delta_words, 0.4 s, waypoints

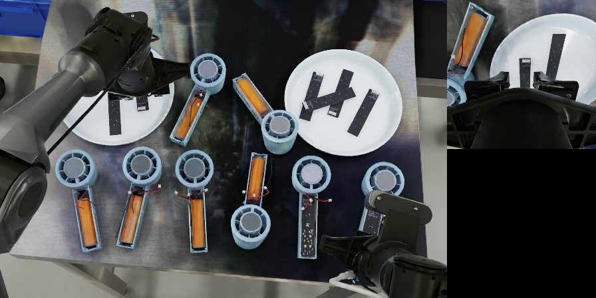R 217 789 141, 4 93 36, -96 -7 27, 19. L -126 812 405, -1 99 16, -99 1 -13, 36. Camera 859, 1 94 35, 100 -1 0

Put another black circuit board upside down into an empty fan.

R up 1 away 7 tipaway 2 ccw 1 tipright 2 close 3 L left 2 up 10 away 18 tipaway 5 cw 1 close 1
